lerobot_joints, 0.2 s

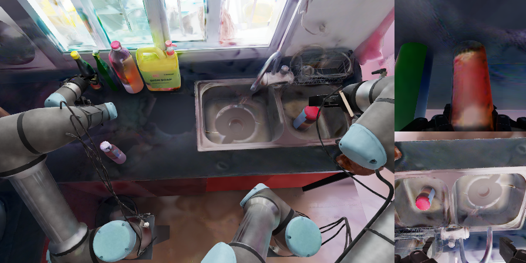R joints 45 -126 111 -94 -70 -41, 373 -360 412, 46 2 -89, 1 100 3, 87. L joints 105 -46 101 -205 -107 9, 746 560 107, 87 -7 -49, 7 100 -2, 52. Camera 38 22 987, 40 1 -92, -2 -100 -2
{"right_j1.pos": 45.1, "right_j2.pos": -125.9, "right_j3.pos": 111.0, "right_j4.pos": -94.2, "right_j5.pos": -70.5, "right_j6.pos": -40.7, "right_grip.pos": 100, "left_j1.pos": 105.4, "left_j2.pos": -45.9, "left_j3.pos": 101.4, "left_j4.pos": -204.8, "left_j5.pos": -107.3, "left_j6.pos": 8.9, "left_grip.pos": 60}

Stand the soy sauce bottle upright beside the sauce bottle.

{"right_j1.pos": 45.1, "right_j2.pos": -125.9, "right_j3.pos": 111.0, "right_j4.pos": -94.2, "right_j5.pos": -70.5, "right_j6.pos": -40.7, "right_grip.pos": 100, "left_j1.pos": 105.6, "left_j2.pos": -46.4, "left_j3.pos": 102.1, "left_j4.pos": -205.0, "left_j5.pos": -107.4, "left_j6.pos": 8.9, "left_grip.pos": 76}
